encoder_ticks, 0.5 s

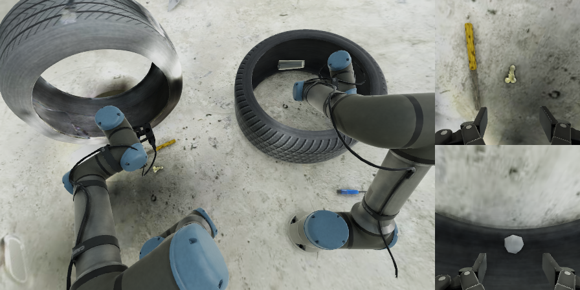R joints -99 -118 -105 -37 59 -106, 578 -635 71, 8 -51 -86, 100 9 4, 74. L joints -64 -76 -127 -65 96 100, 376 341 171, -2 8 -100, -96 -28 0, 70. Camera 12 2 994, 40 2 -92, -14 -99 -9
922,702,857,1623,2720,845,74,1322,1179,601,1313,3137,3188,70

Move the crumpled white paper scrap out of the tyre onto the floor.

915,677,863,1646,2712,831,74,1322,1179,601,1313,3137,3188,70
